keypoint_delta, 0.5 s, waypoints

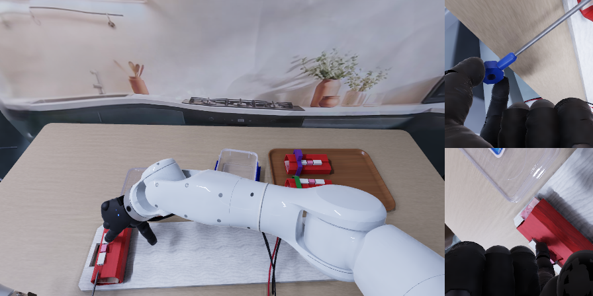R -240 612 301, 13 99 8, 99 -12 -7, 92, tips -44 -95 208, -35 -213 200, -10 -146 111, 0 -145 100, 18 -139 91. L -293 636 45, -3 95 -33, 99 6 8, 21, tips 19 134 200, 17 162 192, -2 137 116, 12 137 103, 26 136 94. Camera 698, 0 72 69, 100 0 0

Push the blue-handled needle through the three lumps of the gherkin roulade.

R502505498498502500507498500i500500500 L502501513481499498518501501t500500500i500500500l500500500
